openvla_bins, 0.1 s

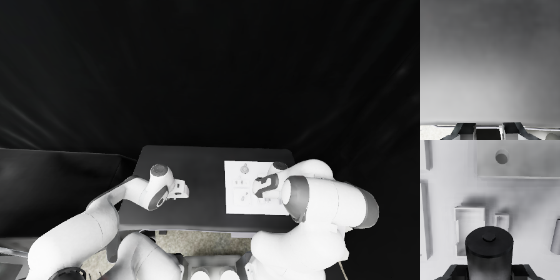R 351 340 1039, 0 75 66, 100 0 -1, 32. L -209 308 907, -1 66 75, 100 -1 2, 21. Camera 1089, 1 -66 -75

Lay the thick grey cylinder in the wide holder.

125 129 131 131 128 128 0 128 128 128 128 128 128 72
